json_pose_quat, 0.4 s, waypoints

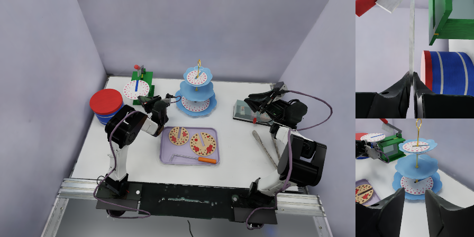R 387 -263 274, 60 79 12, 79 -61 0, 31. L 446 262 162, 84 55 0, 1 -1 -100, 4. Camera -194 35 921, 56 3 -83, 6 -100 1
{"right": {"position": [0.387, -0.263, 0.274], "rotation": [0.333, -0.595, -0.291, -0.671], "gripper": 0.031}, "left": {"position": [0.446, 0.262, 0.162], "rotation": [0.619, -0.625, 0.332, -0.341], "gripper": 0.004}}

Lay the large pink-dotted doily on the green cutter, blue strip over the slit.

{"right": {"gripper": 0.032}, "left": {"position": [0.482, 0.252, 0.151], "rotation": [0.618, -0.617, 0.346, -0.343], "gripper": 0.001}}
